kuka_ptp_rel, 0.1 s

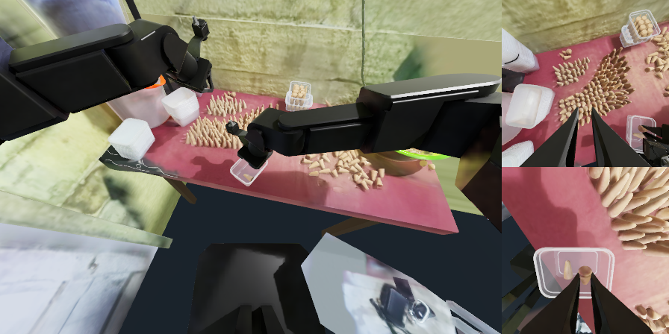R joints -70 17 99 -105 -75 -39 69, 479 18 49, 9 14 -99, 79 -61 -1, 15. L joints 74 -42 -79 102 77 30 -58, 642 150 192, 51 -27 -82, -47 -88 0, 19. Torso joints 100. Base. Camera 218 26 465, 51 0 -86, 0 -100 0

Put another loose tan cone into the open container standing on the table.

R: PTP_REL {A1 0.48, A2 -0.04, A3 0.28, A4 0.43, A5 0.20, A6 0.17, A7 -0.40}
R: GRIP(10.1)
L: GRIP(20.4)
